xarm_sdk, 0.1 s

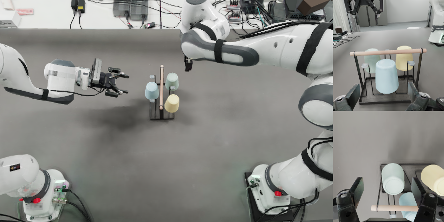R 514 -136 254, 2 -2 -100, -100 3 -2, 70. L 443 149 186, 0 -95 -31, -100 0 0, 79. Camera -69 -8 1029, 40 -3 -92, -3 -100 2
right.set_servo_cartesian([514.4, -135.7, 253.9, -178.8, -1.4, -91.6])
right.set_gripper_position(701)
left.set_servo_cartesian([443.4, 148.6, 185.9, -179.5, -71.9, -90.7])
left.set_gripper_position(790)

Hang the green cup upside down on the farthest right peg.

right.set_servo_cartesian([501.9, -153.8, 259.6, -180.3, -0.4, -90.1])
right.set_gripper_position(704)
left.set_servo_cartesian([443.5, 148.6, 186.2, -179.6, -71.9, -90.6])
left.set_gripper_position(788)
